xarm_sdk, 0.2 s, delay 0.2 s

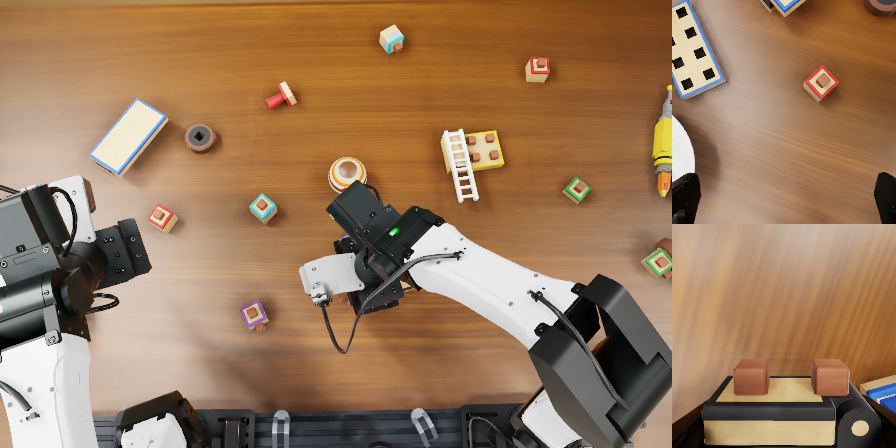R 214 1 48, -3 27 -96, 96 27 5, 64. L 235 329 196, 48 14 -86, 28 -96 0, 85. Camera 33 30 903, 31 0 -95, -2 -100 0
right.set_servo_cartesian([214.4, 0.9, 48.4, 176.9, -15.4, 106.8])
right.set_gripper_position(564)
left.set_servo_cartesian([234.8, 329.3, 195.9, -180.0, -30.3, 16.0])
left.set_gripper_position(750)

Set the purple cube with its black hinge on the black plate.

right.set_servo_cartesian([202.2, -6.3, 35.6, 179.5, -15.0, 106.2])
right.set_gripper_position(464)
left.set_servo_cartesian([234.8, 329.3, 196.1, -180.0, -30.3, 16.0])
left.set_gripper_position(759)
